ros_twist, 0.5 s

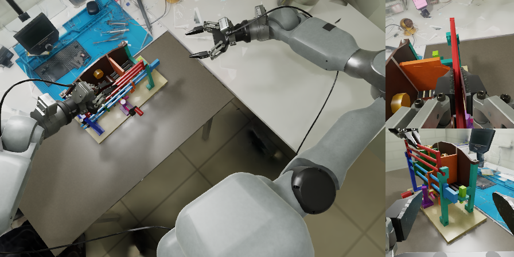R 530 -234 214, 40 90 -17, 91 -40 0, 80. L 535 33 225, 22 -83 -51, -97 -20 -9, 8. Camera 98 34 1074, 22 -14 -96, -55 -84 0

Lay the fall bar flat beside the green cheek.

right_twist: {linear: {x: 0.000, y: 0.000, z: 0.000}, angular: {x: 0.00, y: 0.00, z: 0.00}}
right_gripper: {position: 0.080}
left_twist: {linear: {x: -0.024, y: -0.005, z: -0.006}, angular: {x: 0.12, y: -0.58, z: 0.00}}
left_gripper: {position: 0.000}
